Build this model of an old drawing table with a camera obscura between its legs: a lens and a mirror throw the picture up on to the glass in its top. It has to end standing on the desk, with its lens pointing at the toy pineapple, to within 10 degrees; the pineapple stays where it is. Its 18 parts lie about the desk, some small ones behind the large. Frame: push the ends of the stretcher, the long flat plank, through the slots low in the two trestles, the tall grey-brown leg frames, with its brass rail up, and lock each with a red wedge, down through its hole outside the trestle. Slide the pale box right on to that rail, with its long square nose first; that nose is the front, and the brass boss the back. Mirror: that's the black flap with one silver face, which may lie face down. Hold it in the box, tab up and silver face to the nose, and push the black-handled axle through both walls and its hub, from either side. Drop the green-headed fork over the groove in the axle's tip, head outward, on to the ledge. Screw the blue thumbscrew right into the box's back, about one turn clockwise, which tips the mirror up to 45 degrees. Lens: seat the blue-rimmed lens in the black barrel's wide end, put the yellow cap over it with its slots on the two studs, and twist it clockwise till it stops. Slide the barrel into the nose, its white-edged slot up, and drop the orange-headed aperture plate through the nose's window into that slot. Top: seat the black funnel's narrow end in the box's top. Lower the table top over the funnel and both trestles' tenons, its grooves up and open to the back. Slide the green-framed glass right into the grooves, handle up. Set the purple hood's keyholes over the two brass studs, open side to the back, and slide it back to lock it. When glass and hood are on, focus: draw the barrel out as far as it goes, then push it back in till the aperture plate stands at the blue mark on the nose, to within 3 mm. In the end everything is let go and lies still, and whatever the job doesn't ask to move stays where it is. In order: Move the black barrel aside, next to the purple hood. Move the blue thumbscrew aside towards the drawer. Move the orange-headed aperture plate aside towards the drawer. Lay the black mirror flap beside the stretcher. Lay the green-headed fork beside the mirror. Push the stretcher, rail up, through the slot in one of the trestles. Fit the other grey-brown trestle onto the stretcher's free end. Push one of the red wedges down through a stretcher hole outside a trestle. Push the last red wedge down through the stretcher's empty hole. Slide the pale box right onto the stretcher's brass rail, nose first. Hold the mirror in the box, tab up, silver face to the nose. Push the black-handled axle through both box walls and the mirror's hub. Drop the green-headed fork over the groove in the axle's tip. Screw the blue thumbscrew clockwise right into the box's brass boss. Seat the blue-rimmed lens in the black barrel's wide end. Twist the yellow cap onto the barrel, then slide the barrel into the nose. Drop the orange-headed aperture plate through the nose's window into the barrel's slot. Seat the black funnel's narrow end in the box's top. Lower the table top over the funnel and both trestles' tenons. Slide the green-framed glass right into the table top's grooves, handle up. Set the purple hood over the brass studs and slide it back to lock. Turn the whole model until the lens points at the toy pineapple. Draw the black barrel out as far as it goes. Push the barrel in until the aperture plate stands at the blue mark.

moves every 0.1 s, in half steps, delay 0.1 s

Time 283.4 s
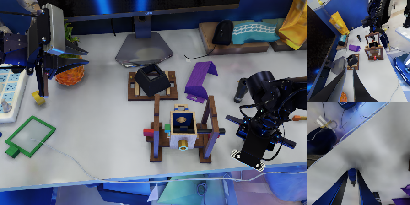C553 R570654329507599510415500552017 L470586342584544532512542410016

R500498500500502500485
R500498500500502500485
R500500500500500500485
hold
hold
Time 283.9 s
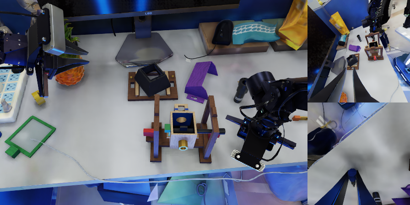C553 R570654329507599510415500552016 L470588342584544532512542410016

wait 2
R500484498 L507524487497498497500
R500470494 L517550473492496492500
R498462493 L524556469490494489500
R500474494 L519526482498496491500
R495482470500494500490 L517524482499496489500
R492482449500490500490 L519536474497496489500
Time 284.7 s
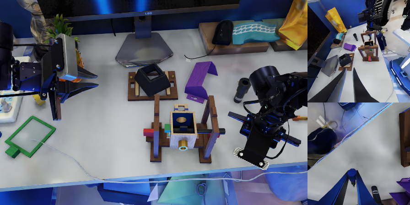C553 R570648327506599511415500552016 L473599336585542531517535408016

R490480435500488498490 L525550467493496486500
R492488457499492498490 L518528480497496489500
R489488454499492498490 L517526482497496489500
R485486445500490498490 L520536476495496488500
R482482433500488500490 L527552468491498485500
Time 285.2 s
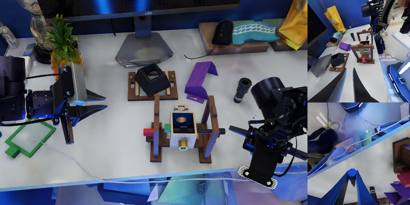C553 R567643312506599513410500543017 L479614327587537531522525406016

R489490454498492500490 L518530480494498490500
R482492456499492498490 L517526482497498489500
R472490449500488498490 L519538476495498488500
R466484440500486500490 L525556467491498485500
R480490458498492500490 L518536480494498490500
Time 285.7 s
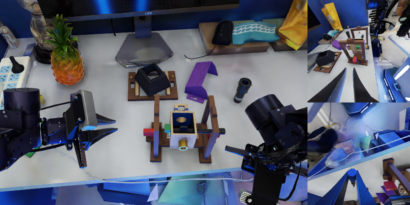C553 R560640301505599514406500534017 L483625320590532530526517405016

R472492466499492498490 L518536480494498490500
R457492466500488498490 L520542476493498488500
R444490459502486499490 L525560467487498486500
R464494472502492499490 L518538480492498490500
R460494486502492499490 L517534482495498488500
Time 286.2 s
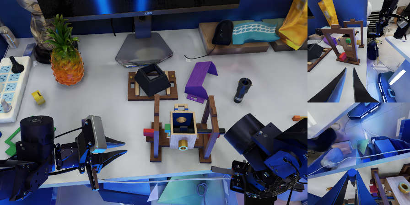C553 R551638293504599515403501523017 L487636314592528529528507404016

R446494494502490499490 L520544476493500488500
R431494495502486500490 L525560465487500486500
R453496498502492500490 L518536478492500490500
R450498508504492501490 L508510494500500494500
R440500516504488499490 L501494504
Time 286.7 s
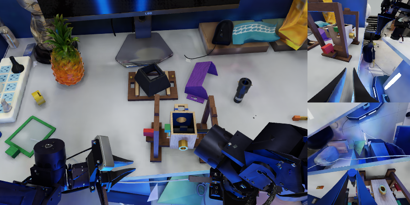C553 R540638292504599516401501515017 L491645309593524527528500404016

R431502520504486501490
R453502515501492502490
R463502515502494500490
R465502516502494500490
R465502516502494500490
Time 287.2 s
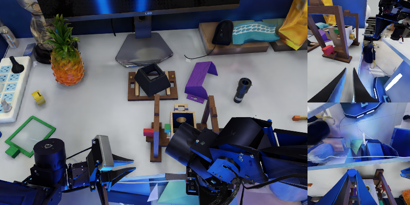C553 R528638296502598518400501508017 L491645309593523527528500404016

R471500515502494500490
R476500513502494500490
R481500510
R483502508
R483502508502496500490
